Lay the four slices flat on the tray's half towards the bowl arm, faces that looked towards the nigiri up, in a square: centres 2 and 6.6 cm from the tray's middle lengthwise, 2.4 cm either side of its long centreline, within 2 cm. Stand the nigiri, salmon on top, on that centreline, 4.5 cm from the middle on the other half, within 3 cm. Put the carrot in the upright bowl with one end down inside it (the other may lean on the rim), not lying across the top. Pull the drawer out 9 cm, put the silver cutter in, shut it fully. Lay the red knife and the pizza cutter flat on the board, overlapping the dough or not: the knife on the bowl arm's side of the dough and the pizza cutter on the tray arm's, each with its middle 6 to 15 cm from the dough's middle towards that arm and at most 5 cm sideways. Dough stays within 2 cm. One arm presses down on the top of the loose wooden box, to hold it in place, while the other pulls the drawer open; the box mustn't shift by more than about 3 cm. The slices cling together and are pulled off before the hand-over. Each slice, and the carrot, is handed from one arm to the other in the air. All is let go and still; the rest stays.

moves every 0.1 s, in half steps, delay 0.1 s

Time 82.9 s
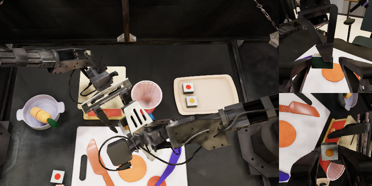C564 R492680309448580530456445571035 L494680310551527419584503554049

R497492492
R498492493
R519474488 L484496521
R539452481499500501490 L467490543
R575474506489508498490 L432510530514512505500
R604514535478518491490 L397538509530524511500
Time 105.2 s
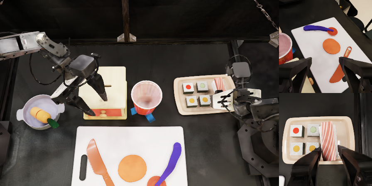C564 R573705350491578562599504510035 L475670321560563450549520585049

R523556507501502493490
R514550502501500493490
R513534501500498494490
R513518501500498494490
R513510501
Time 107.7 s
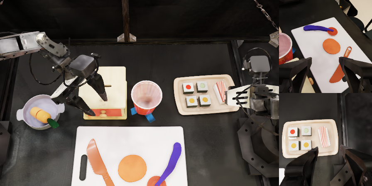C564 R580689345497579562600499506048 L475670321560563450549520585049

R486488501
R489490501
R492494500
R494498500
hold
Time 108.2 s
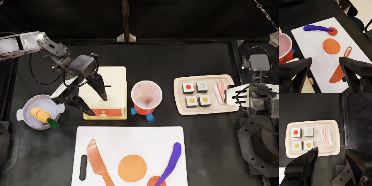C564 R578687345496578562600500507048 L475670321560563450549520585049

hold
hold
hold
hold
hold
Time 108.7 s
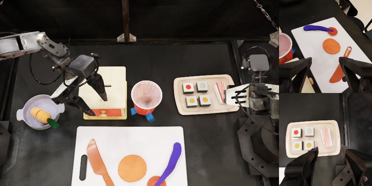C564 R578687345495578562600500507048 L475670321560563450549520585049

hold
hold
hold
hold
hold
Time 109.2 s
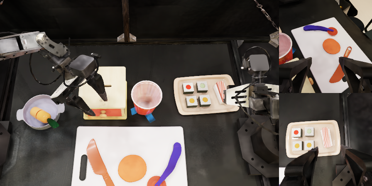C564 R578687345495578562600500507048 L475670321560563450549520585049

hold
hold
hold
hold
hold
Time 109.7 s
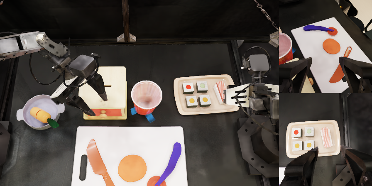C564 R578687345495578562600500507048 L475670321560563450549520585049

done
